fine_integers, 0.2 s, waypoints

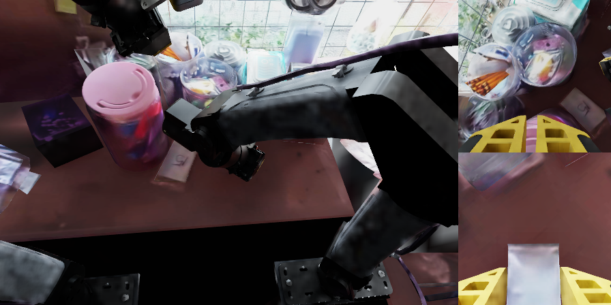R 253 -90 46, 45 -38 -81, -65 -76 0, 35. L 323 57 285, 44 -40 -80, -88 -37 -30, 4. Camera -74 2 555, 55 -10 -83, -9 -99 6
25317,-8967,4568,26292,-9703,8530,3487,32253,5673,28489,23565,-17198,9677,359

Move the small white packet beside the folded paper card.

26220,-6289,2413,27004,-8463,8500,2832,32247,5664,28475,23559,-17196,9670,352
